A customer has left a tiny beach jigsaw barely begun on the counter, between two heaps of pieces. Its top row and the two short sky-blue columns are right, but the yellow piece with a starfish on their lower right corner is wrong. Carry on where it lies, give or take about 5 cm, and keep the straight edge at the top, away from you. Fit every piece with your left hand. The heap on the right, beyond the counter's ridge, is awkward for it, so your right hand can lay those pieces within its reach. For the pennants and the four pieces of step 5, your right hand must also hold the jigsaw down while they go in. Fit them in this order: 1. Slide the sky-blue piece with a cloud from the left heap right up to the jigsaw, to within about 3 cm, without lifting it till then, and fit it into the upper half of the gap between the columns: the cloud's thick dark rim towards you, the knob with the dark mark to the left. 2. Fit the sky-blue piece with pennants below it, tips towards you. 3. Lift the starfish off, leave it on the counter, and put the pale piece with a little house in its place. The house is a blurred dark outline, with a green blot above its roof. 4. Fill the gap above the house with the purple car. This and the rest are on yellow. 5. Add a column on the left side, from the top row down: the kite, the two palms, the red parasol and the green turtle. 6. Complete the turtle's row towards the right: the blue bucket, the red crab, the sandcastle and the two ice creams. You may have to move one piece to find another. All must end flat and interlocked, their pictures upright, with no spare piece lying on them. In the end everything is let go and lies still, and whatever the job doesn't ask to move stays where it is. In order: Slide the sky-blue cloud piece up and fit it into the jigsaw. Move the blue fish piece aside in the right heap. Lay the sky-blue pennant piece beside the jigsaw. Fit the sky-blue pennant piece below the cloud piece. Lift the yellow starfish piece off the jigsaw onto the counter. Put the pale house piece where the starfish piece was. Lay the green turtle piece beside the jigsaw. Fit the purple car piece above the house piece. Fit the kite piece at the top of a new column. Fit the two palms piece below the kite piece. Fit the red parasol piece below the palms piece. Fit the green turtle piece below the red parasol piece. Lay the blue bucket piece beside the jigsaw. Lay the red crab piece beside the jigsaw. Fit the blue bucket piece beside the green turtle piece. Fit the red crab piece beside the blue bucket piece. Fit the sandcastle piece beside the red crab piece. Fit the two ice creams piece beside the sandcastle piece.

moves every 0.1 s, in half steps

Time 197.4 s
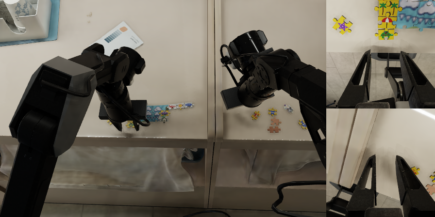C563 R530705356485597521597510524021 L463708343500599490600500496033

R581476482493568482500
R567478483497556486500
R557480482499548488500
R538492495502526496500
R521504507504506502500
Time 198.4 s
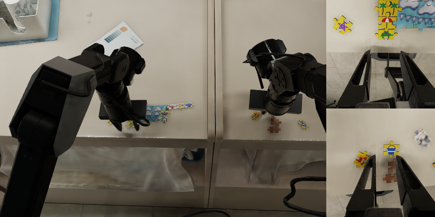C563 R548709352505598517599498484021 L463708343500599490600500496033

R495484508506500504500
R494484506
R495482508504500504500
R496484506
R498490506
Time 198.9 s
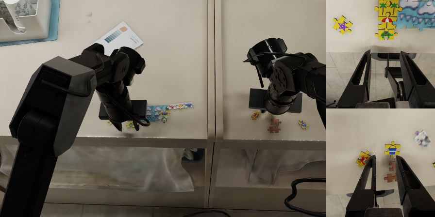C563 R548709352504598518599499484021 L463708343500599490600500496033

R498494504
hold
hold
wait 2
R512510501
R522520500
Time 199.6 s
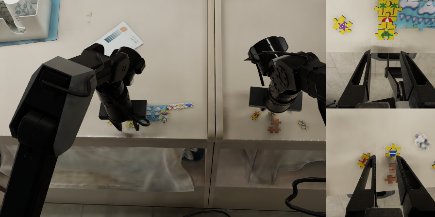C563 R548708353503598520599500484021 L463708343500599490600500496033

R520520499
R512514495
R502510498
R500514494
R500516494
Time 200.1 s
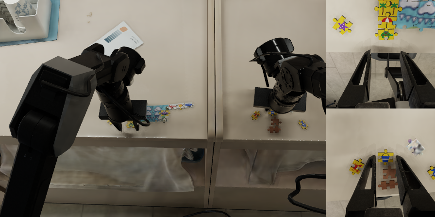C563 R550710354503598521599500483021 L463708343500599490600500496033

R500516494
R500514494
R500510494498500498492
R500508494498500498492
R500508496498500500495
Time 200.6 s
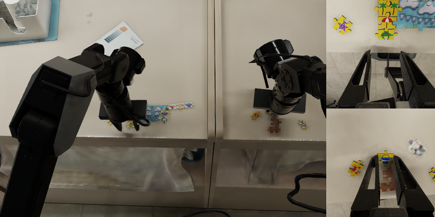C563 R550711354503598520599500483015 L463708343500599490600500496033

R502508496
R500500496
R498490498
R498482500
R498476504
R498482504
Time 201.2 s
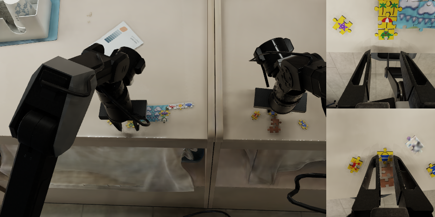C563 R551710353504598518599499483014 L463708343500599490600500496033

R498488506
R498492504
R498494502
R498494502
R498494502
R498496502
R498496502
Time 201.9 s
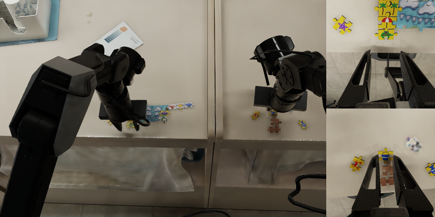C563 R550708353503598519599500483014 L463708343500599490600500496033

hold
hold
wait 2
R502494500500480494508
R502488502499460490508
R502484504499442488505
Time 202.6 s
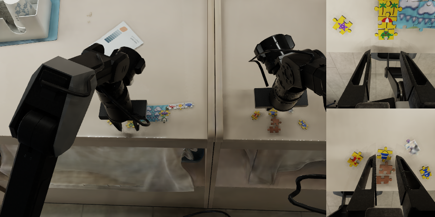C563 R550707354504598519600496504021 L463708343500599490600500496033

R502486504499432486500
R504494502499420484500
R504500502499410482500
R506500502499408480500
R508502499497408480500
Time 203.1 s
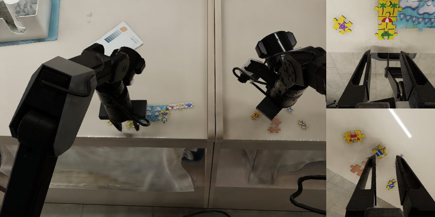C563 R550705354503598521564482575021 L463708343500599490600500496033

R508504499497406480500
R508502499497406480500
R508502499497408480500
R508502499497408480500
R508504499497408480500
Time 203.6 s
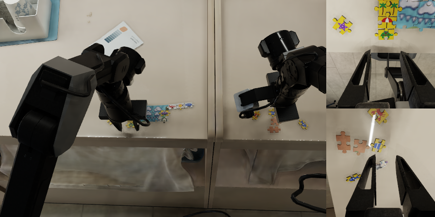C563 R551705354502598521477480595021 L463708343500599490600500496033

R510504499496408478500
R510504499496408478500
R508502499497408480500
R510502501497418482500
R510502501497426484500
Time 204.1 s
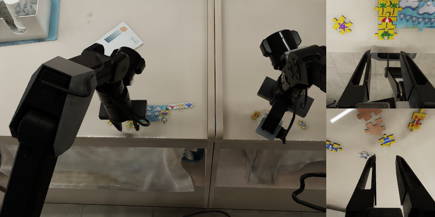C563 R553705354503598520411493545021 L463708343500599490600500496033

R508502499497438486500
R508502499497448488500
R500512498499472492500
R494520498500494498500
R492524495
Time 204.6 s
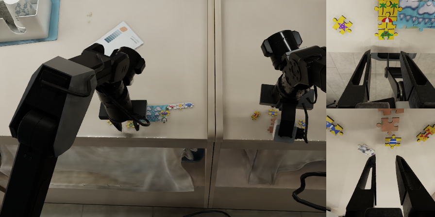C563 R553706354503598521402499517021 L463708343500599490600500496033

R491524493
R493518492
R498512494
R500508496
R500508496
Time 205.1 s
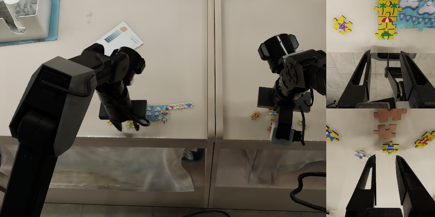C563 R552708354503598520401500517021 L463708343500599490600500496033

R500506496
R500506496
R500506496
R500504498
hold
hold
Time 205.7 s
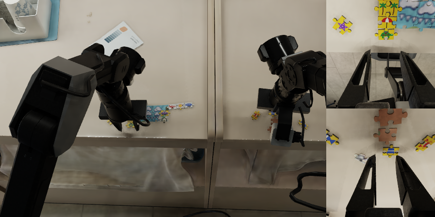C563 R552709353503598520401500517021 L463708343500599490600500496033

hold
R494504498
R490508497
R490508495
R496508496
R500508498
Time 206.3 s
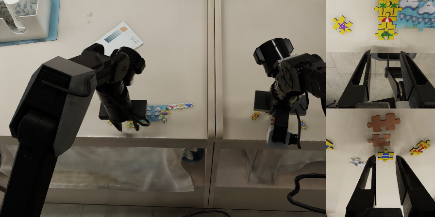C563 R550710353503598520401500517021 L463708343500599490600500496033

R500510500
R500512500
R500510500
R502510498
R502508498500500498492
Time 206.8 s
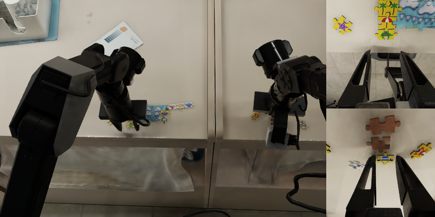C563 R550712353503598520401500517020 L463708343500599490600500496033

R502508498500500498492
R500508498498500500495
R500508496
R500508498
R500508498498500500506
R500508498
R500506496
R502506498
R500506496
R498504502 L488490501
R498502506 L474480502
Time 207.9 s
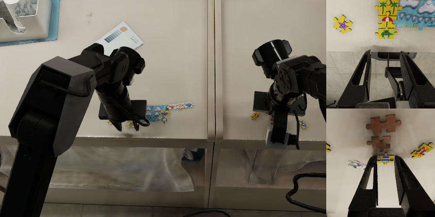C563 R550712353504598520401500517018 L463707343500600490600500495033

R497496508 L476482504
R499492508 L484492503
R498482506 L494500498
R500474504 L496502498
R480460501506498502500 L496502498
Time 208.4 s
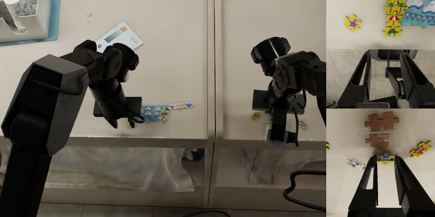C563 R550711353504598518401501517019 L461705344501600491600499496033

R460450499510496503500 L496502498
R432446503512492505500
R418450506512492505500
R402466507514490505500
R392480504514488505500
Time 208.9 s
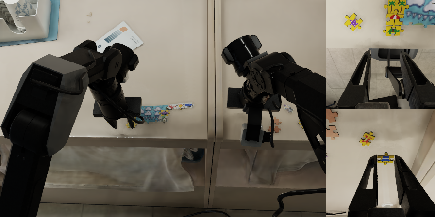C563 R531704353499597525401496511019 L461705344501600491600499496033

R387488494515488507500
R387486490515488509500
R399482487513490507500
R409482489513490507500
R423484489511492507500
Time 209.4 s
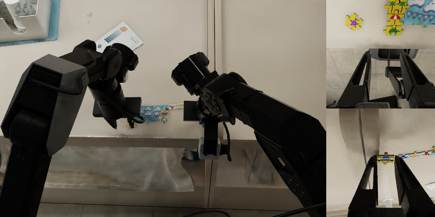C563 R509704349492595531400491503018 L461705344501600491600499496033

R435484489509494507500
R453502489506496506500
R467522486
R481530485
R487530485
